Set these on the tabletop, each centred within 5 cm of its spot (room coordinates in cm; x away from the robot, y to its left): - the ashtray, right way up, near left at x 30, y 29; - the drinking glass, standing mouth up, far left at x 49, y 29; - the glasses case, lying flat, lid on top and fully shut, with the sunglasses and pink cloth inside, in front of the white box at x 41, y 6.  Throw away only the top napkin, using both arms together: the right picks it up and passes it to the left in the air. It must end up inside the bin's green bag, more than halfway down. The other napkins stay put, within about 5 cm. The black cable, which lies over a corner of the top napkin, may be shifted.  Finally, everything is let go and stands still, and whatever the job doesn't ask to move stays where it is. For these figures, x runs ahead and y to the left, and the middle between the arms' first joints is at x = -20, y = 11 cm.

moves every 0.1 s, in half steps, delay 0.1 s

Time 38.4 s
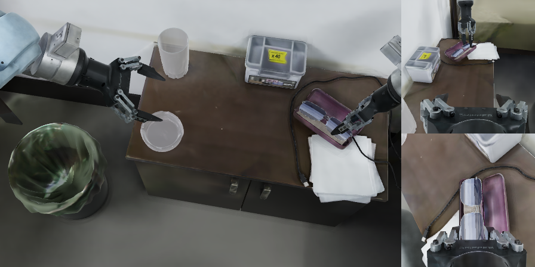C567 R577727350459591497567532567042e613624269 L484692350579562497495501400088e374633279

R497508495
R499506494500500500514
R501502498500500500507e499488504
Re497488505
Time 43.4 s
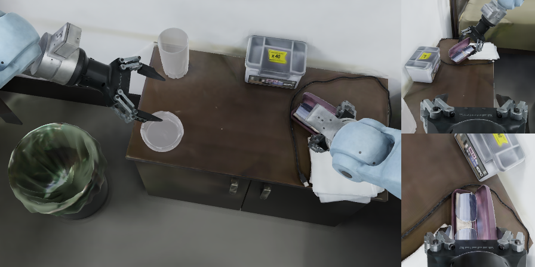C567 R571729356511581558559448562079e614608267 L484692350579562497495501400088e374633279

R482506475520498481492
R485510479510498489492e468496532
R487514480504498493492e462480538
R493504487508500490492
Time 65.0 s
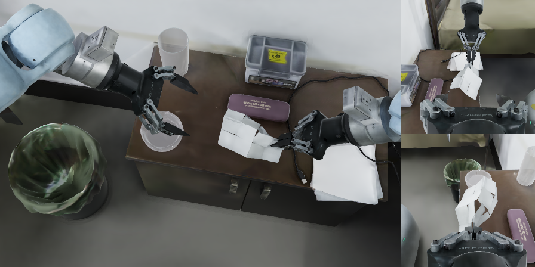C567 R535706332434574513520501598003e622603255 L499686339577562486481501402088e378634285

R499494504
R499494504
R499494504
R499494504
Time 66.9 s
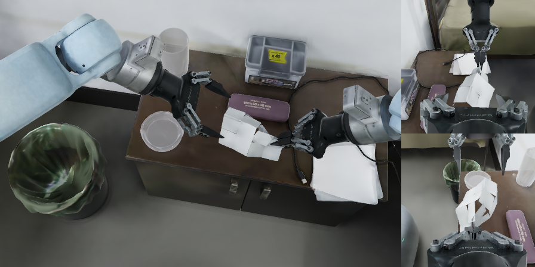C567 R535706333434574513520500598003e622603255 L516696342577562486481502402088e389641294

L518520498
L513516501e508518500
L510516500e508518498
L512512499
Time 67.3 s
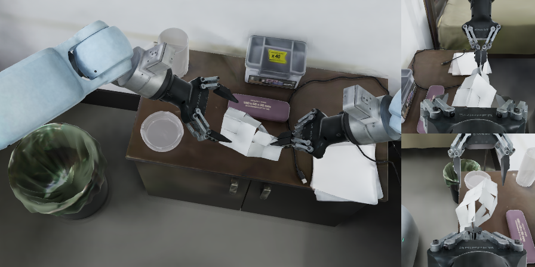C567 R535706333434574513520500598003e622603255 L519700341577562486481501402088e392644295

L512510499
L511512502
L506510501
L502508501500498500460
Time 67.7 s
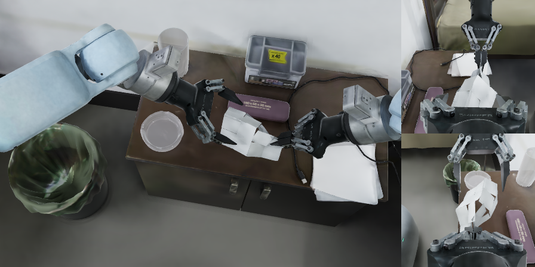C567 R535706333434574513520500598003e622603255 L522701340577562486481501402088e393645296

L500504502500498500460
L500504500500498500460
L500502500500500500460
L500504500500500500460
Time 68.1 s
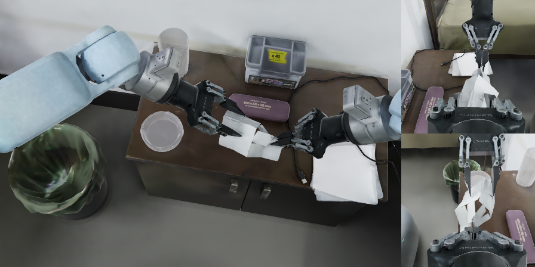C567 R535705333434574513520500598003e622603255 L522702341577562486481501402040e393645296

L500502502500500500467
L500502502500500500484
hold
hold
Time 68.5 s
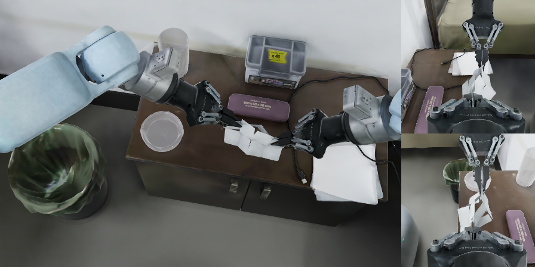C567 R535706333434574513520500598003e622603255 L522702341577562486482501402005e393645296

hold
hold
hold
hold
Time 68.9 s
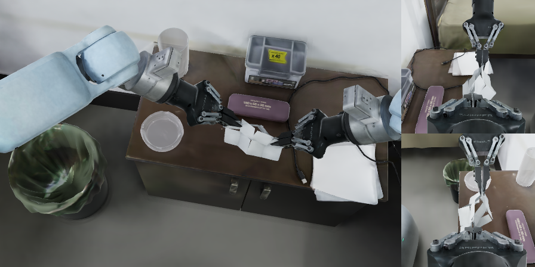C567 R535706333434574513520500598003e622603255 L522702341577562486482501402005e393645296

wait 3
R498500500500500500540
R498500500500500500540
R500500500500498500534
R499498502502498500515
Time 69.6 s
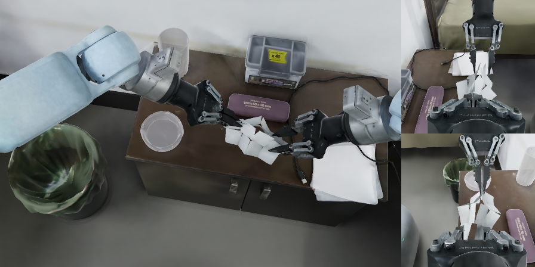C567 R535706333434574513520501598035e622603255 L522702341577562486481501402005e393646296

R499500502502500500505
hold
hold
hold
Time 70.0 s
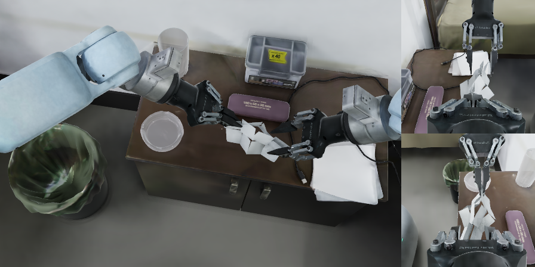C567 R534705333434574514520500598044e622602255 L522702341577562486481501402005e393646296

R525476494
R547448491
R561436496
R557440491
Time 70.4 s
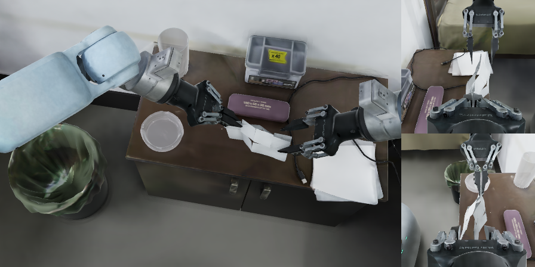C567 R540698332434574513520500598044e624600250 L522702341577562486481501402005e393646296

R536468494
R512492499e507508488
R503504497e503510497
hold
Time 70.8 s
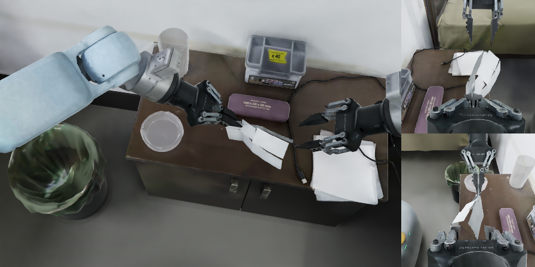C567 R546692331434574514520499598044e627598245 L522702341577562486481501402005e393646296

R502504500
R502504500
hold
hold
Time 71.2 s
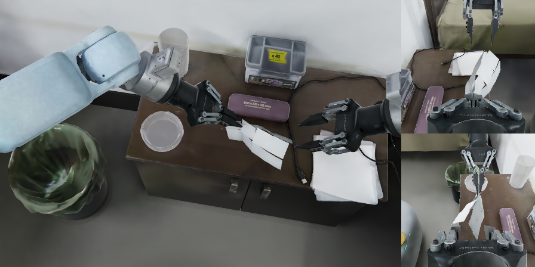C567 R546692331434574514520500598044e627599245 L522702341577562486481501402005e393645295

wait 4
L483500508502498500497e490498494
L441500530508496498497e470492478
L382500558514496499497e444484455
L322502574519494504497e426474437
L271502576525492509497e413462418
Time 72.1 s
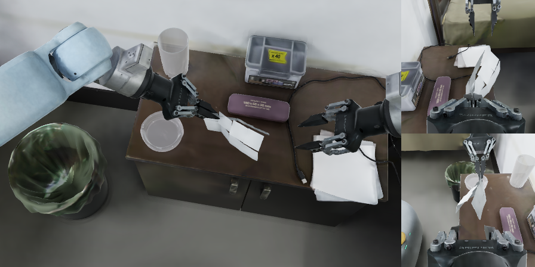C567 R546692331434574514520500598044e627599245 L505702347578562491482509402005e385643289

L232500558528494516497e409450402
L210496534528498524497e418442396
L208486508525502529497e431436397
L224478486522502532497e446434402
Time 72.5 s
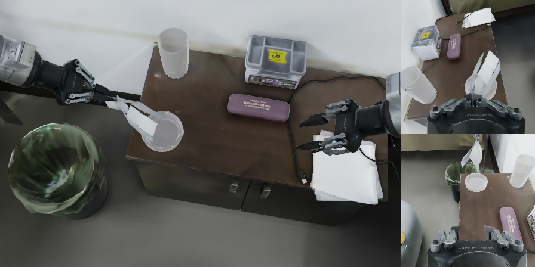C567 R546692331434574514520500598044e627599245 L450701356569573505479526406005e368632270

L257474472515502531497e459438413
L316476467510502526497e475450436
L390482478506502517497e487470462
L457492492502500508497e497490486
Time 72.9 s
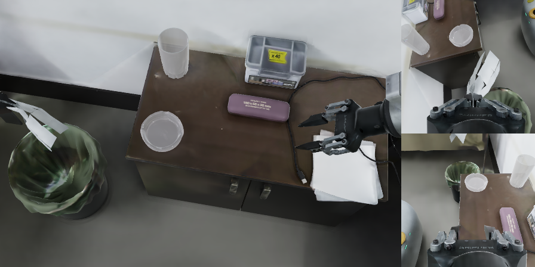C567 R546692331434574514520500598044e627599245 L406697351553584512471531409004e361621254

L492500500
hold
hold
hold
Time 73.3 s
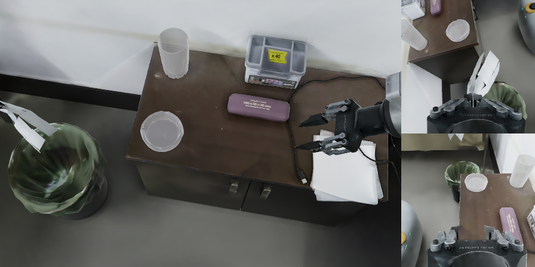C567 R546692331434574514520500598044e627599245 L402696350551585512470531410004e360620253

hold
L501514506498498500497e501506506
L502556518496492501497e507520523
L501618531492484502497e516538542
L494682528486478509497e526558560
L488730521484476518497e537574571
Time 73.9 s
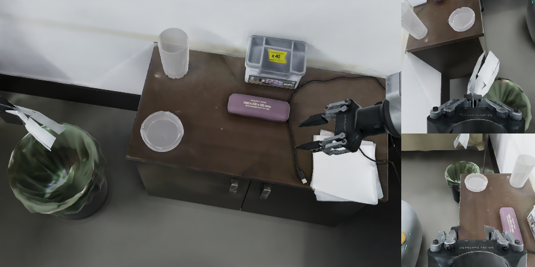C567 R546692331434574514520500598044e627599245 L403713355548587514477527407004e363626258

L485760508485478524497e551586577
L476778487487484534497e563596576
L466776469493494543497e576600569
L466752461500504545497e583600559
